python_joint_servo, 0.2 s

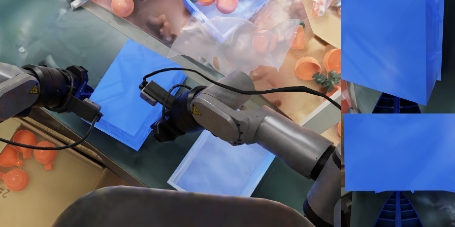R joints -52 -24 63 -68 108 -49 74, 365 42 27, 4 50 -87, 85 -47 -24, 0. L joints -46 56 -69 -73 -92 -31 12, 442 219 30, 29 -36 -89, -80 42 -43, 0. Camera 119 -17 932, 30 3 -95, 8 -100 0
right.servo_j([-0.912, -0.425, 1.101, -1.182, 1.884, -0.862, 1.289])
right.gripper.move(0.000)
left.servo_j([-0.808, 0.981, -1.203, -1.274, -1.607, -0.538, 0.217])
left.gripper.move(0.000)

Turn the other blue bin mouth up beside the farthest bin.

right.servo_j([-0.933, -0.388, 1.097, -1.133, 1.878, -0.864, 1.283])
left.servo_j([-0.810, 0.981, -1.218, -1.305, -1.652, -0.528, 0.161])
